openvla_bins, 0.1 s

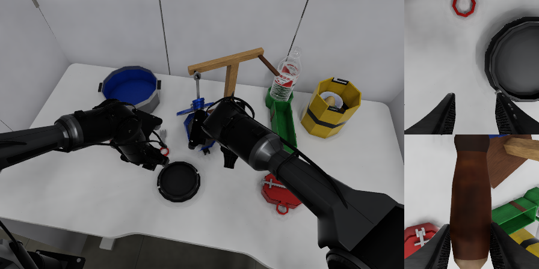R 85 11 627, 21 14 97, 20 -98 10, 32. L -143 73 660, 4 46 89, 93 31 -20, 35. Camera 716, 0 -53 -85

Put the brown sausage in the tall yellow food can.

146 120 125 128 133 113 69 132 128 132 125 126 130 87
